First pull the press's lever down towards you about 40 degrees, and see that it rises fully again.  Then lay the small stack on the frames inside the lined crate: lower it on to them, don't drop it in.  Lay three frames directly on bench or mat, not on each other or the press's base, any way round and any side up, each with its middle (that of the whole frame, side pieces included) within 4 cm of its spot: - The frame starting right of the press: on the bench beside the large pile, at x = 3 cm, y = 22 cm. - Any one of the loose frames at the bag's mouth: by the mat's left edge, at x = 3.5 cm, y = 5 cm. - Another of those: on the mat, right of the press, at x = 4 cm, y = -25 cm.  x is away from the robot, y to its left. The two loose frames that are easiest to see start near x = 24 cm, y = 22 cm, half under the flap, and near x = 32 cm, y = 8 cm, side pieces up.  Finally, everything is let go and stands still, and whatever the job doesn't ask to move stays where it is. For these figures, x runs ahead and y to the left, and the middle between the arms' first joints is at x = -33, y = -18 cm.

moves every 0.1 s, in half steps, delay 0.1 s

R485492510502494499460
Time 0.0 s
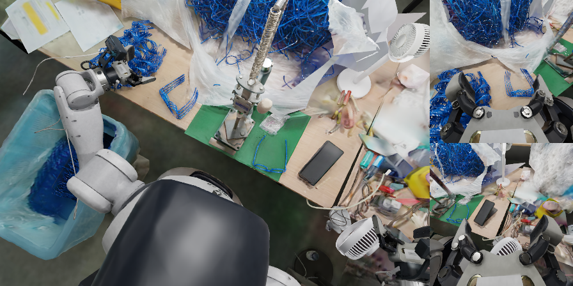C579 R624663232518530594598500481126e564696141 L443683359580528554556500417126e399703256

R469484518504488500460
R443468534508478497460
R427460545509472496475
R414454551511468495486e523478495
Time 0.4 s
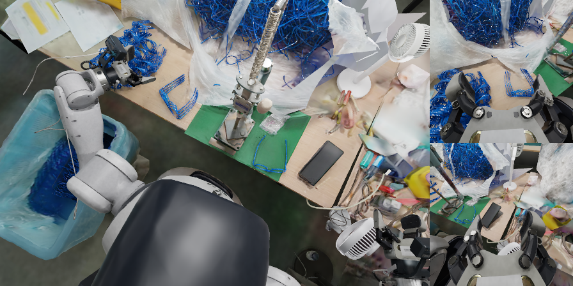C579 R616659237508526596600500491079e565695141 L443683359580528554556500417126e399703256

R412452552512466497495e527474497
R410456553509466496500
R410456553509466496500
R408452552511466495500
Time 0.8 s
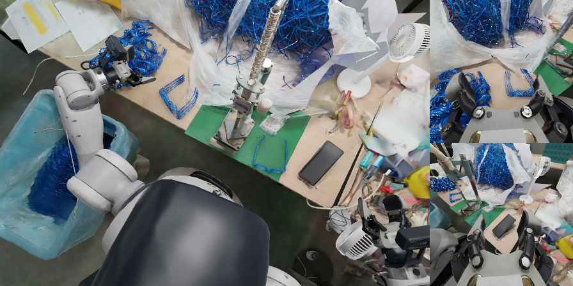C579 R598649247486518597599497515070e571690141 L443683359580528554556500417126e399703256

R409452554512466497500
R408454552511466498500
R408456552509466496500
R408456552511466495500
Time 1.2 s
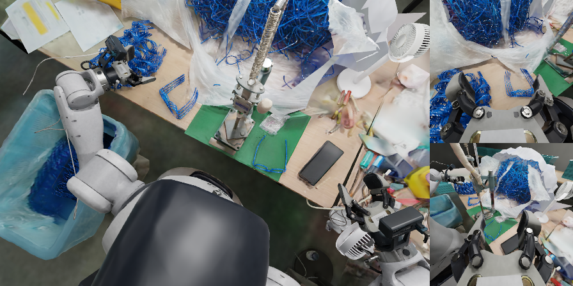C579 R580638258464509593593493537070e581681143 L443683359580528554556500417126e399703256

R409456551509464496500
R412458552509466496500
R413458554509468496500
R412462552508466495500
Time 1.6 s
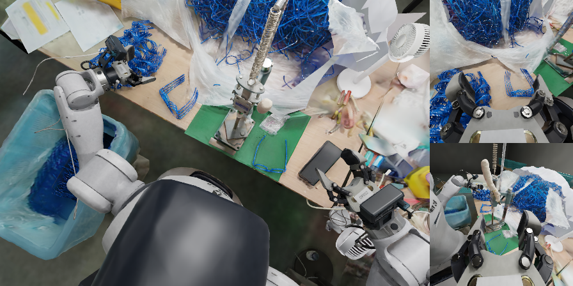C579 R561628268442501581580486558070e591661147 L443683359580528554556500417126e399703256

R417466551506468494500
R428474547504472495500
R436476541505476497500
R454480532505482497500
